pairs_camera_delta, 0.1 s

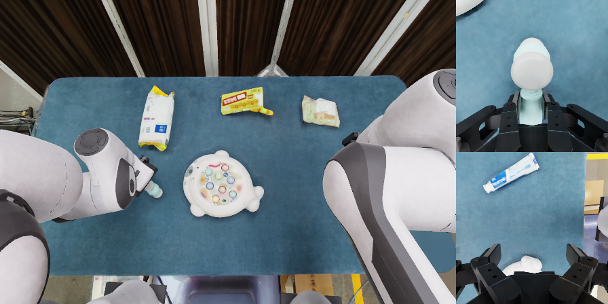R 255 61 574, 1 39 92, -5 92 -38, 85. L -283 95 845, 0 36 93, -51 80 -31, 26. Camera 856, 1 -36 -93

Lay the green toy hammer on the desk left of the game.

L: position x=-1 y=+0 z=+0 rotation rx=+0.0 ry=+0.1 rz=+0.1 grip=-26
